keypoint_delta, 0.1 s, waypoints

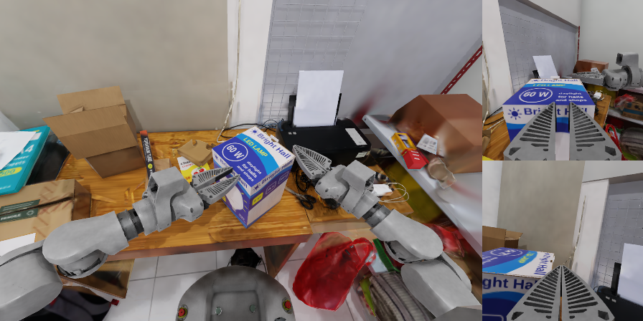R 182 407 417, -59 -1 81, 80 -14 58, 0. L -10 414 321, 76 18 63, 64 0 -77, 24. Base. Head -4 48. Camera 679, 3 74 67, 100 -4 0

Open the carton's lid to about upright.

R496497498498500498498500498 L499500501505500494500500502 B500500500
